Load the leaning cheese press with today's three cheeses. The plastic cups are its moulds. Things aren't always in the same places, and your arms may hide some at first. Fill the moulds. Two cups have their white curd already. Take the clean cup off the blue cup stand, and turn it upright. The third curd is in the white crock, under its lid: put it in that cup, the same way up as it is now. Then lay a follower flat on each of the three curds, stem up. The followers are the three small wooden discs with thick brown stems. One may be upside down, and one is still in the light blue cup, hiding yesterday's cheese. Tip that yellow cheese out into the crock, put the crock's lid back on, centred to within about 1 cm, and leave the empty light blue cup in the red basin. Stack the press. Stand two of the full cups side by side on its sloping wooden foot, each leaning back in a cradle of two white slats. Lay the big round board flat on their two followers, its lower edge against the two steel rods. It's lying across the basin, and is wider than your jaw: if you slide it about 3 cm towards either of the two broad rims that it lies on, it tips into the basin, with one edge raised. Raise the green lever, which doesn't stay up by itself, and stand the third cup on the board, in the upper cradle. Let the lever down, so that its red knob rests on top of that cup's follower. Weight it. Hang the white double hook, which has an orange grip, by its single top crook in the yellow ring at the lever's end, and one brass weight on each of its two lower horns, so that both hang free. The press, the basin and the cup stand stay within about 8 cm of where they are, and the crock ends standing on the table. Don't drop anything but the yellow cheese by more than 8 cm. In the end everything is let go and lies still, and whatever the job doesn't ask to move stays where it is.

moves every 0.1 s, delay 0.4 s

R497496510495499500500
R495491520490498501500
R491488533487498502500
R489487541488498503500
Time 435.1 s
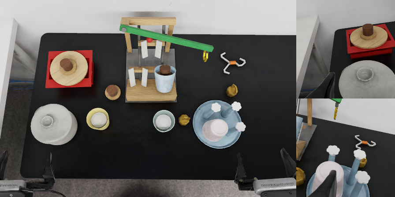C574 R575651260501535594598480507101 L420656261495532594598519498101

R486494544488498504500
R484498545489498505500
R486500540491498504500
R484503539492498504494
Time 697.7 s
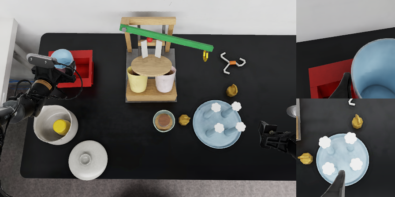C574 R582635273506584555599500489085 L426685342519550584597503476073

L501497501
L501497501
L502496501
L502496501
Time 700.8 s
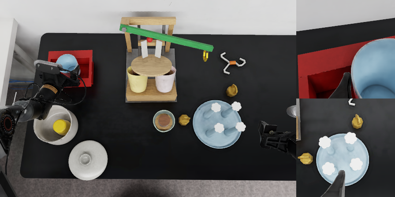C574 R582635273506584555599500489085 L426697343521548585597502475073

L499503500
L499503500
L499503499
L499503499
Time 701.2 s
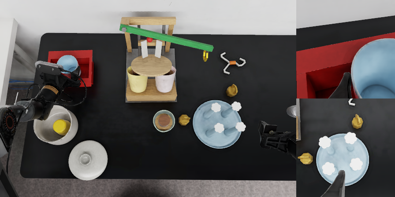C574 R582635273506584555599500489085 L426699343521548585597502475073

L499504499
L499504499
L499503499
L499503499
L499503499
L499503499
L499503499
L499503499
L500503499
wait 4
L500500500500500500514
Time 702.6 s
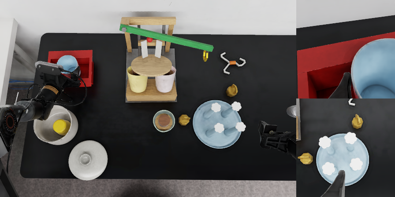C574 R582635273506584555599500489085 L426699343520548585597502476073

L501500500500500500513
L500500500500500500509
hold
hold
hold
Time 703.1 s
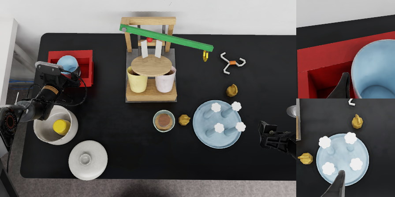C574 R582635273506584555599500489085 L426699343520548585597503476079

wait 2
L498494487
L494487474
L494481463498500501500
L496476461498500501500
L499480470498500502500
L506483470494501503495
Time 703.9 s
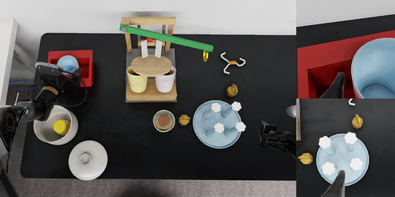C574 R582635273506584555599500489085 L426699341520549585597502476084

L511484466490501504495
L511489466489500504500
L517495464486500504495
L520499461483500504495
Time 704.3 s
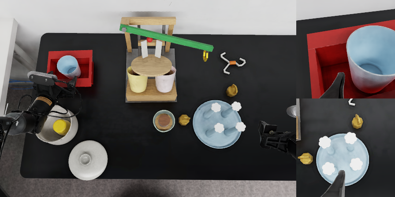C574 R582635273506584555599500489085 L424693331519551584597502477084

L518500465483500504500
L517503462482499504495
L517504459481499503495
L515505462483499503500
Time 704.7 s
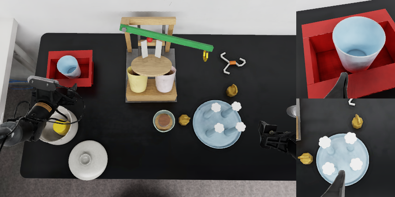C574 R582635273506584555599500489085 L428688321516560578597505476077

L514505459482499503495
L514506456482499503495
L512505458483499503500
L510506456482499503500
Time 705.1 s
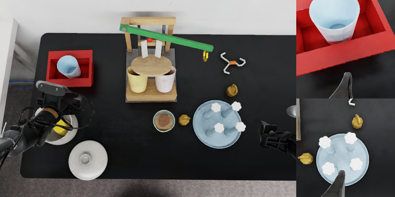C574 R582635273506584555599500489085 L434687310514574566596505474072

L510506453481499504500
L509505455482499504500
L507505453482499504495
L506505451481500504495
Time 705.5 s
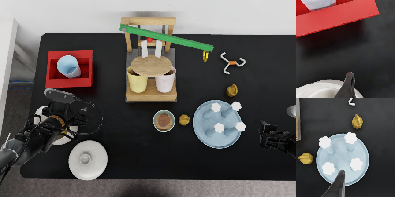C574 R582635273506584555599500489085 L438688299512583554596504473068

L506505453482500504500
L505506451482501504500
L503506452482501504500
L502505455483501504500
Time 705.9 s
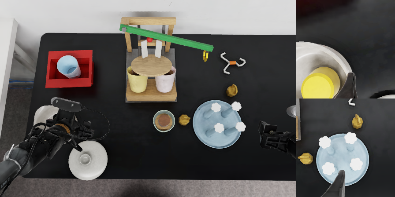C574 R582635273506584555599500489085 L442689285507592537596503473064

L501504466488500503500
L500506472490500503500
L499508475491500503500
L498509476491500503500
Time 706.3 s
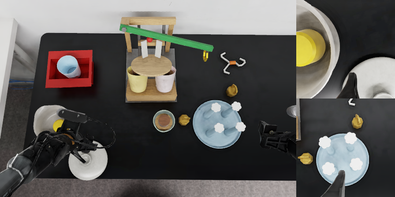C574 R582635273506584555599500489085 L444690272504598521596502472063

L498509477491500503500
L497509478492500503500
L497508480492499503500
L496508481492499503500
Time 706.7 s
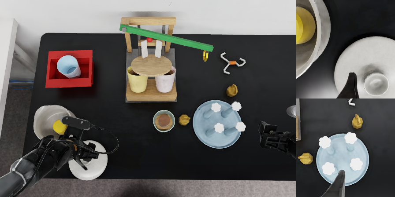C574 R582635273506584555599500489085 L445691267503599514596501471063

L496508481493499503500
L497508481493500503500
L496507484494500503500
L496505487495499502500
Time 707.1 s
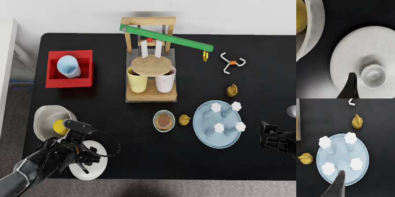C574 R582635273506584555599500489085 L446692263502600509595501470063

L496503489495499502500
L496503489496499502500
L496503489496500502500
L496503490496500502500
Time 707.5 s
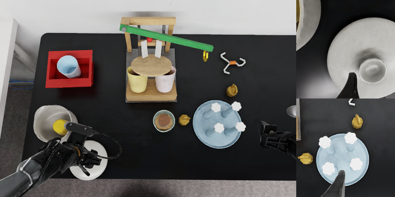C574 R582635273506584555599500489085 L446694260501600506595501470063

L496503490496500502500
L496503490496500502500
L496503490496500502500
L496503490496500502500
L496502491497500502500
L497501494
L498501497
hold
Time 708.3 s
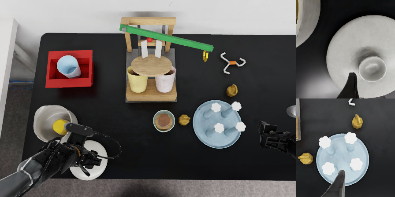C574 R582635273506584555599500489085 L446694259501600504596501471063

hold
L499510499
L499519498
L499516499
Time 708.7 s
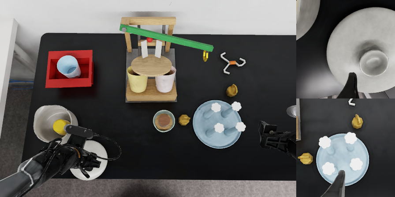C574 R582635273506584555599500489085 L445695258500600502596501471063

L501515503
L501515504
L501514503
L500513503
L500511503
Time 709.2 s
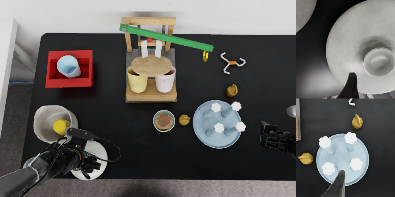C574 R582635273506584555599500489085 L444699256498600500596502471063

L500510503
L500507503
L500507503
L500508503
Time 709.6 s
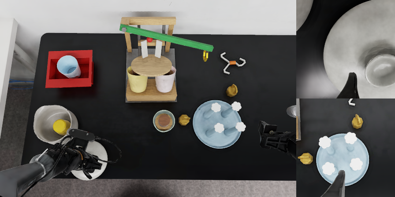C574 R582635273506584555599500489085 L444704256498600500596501471063

L500508502
L500505503
L500503503
L501501503
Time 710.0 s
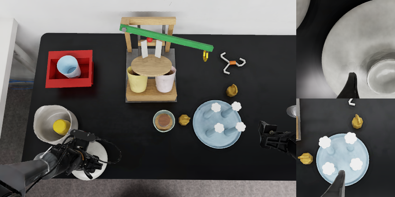C574 R582635273506584555599500489085 L444707256498600500596501471063

L501500503
L500500502
L500500502
L501500503
